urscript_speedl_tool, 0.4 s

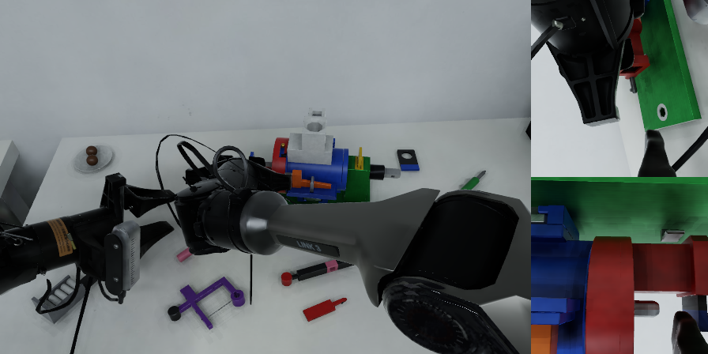R -52 468 476, 13 51 85, -99 0 15, 16. L -165 469 392, 71 36 60, -20 93 -32, 43. Camera 547, -4 72 69, 100 5 0

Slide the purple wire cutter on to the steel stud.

speedl(in_tool([0.000, 0.001, -0.002, 0.00, 0.00, 0.00]), a=5) # right
rq_move(213) # right
speedl(in_tool([0.000, 0.000, 0.000, 0.00, 0.00, 0.00]), a=5) # left
rq_move(143) # left
